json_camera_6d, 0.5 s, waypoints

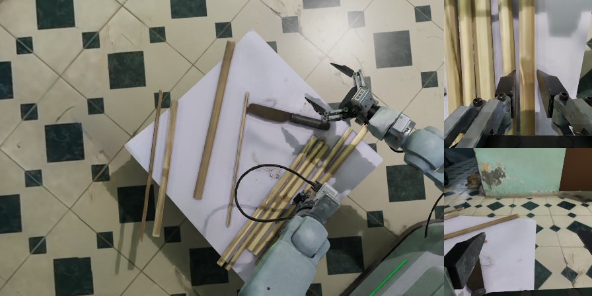R 229 -162 1274, -77 -57 30, 60 -80 2, 101. L 237 122 1389, 22 -23 95, 78 62 -3, 24. Camera 1407, 0 -4 -100
{"right": {"position": [0.229, -0.162, 1.274], "rotation": [-0.226, -0.196, -0.954, 0.598, -0.801, 0.023], "gripper": 0.101}, "left": {"position": [0.237, 0.122, 1.389], "rotation": [0.584, -0.748, -0.316, 0.783, 0.622, -0.025], "gripper": 0.024}}

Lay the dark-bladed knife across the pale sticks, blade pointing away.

{"right": {"position": [0.227, -0.146, 1.291], "rotation": [-0.393, -0.245, -0.886, 0.540, -0.842, -0.007], "gripper": 0.101}, "left": {"position": [0.230, 0.127, 1.350], "rotation": [0.584, -0.748, -0.316, 0.783, 0.622, -0.026], "gripper": 0.023}}
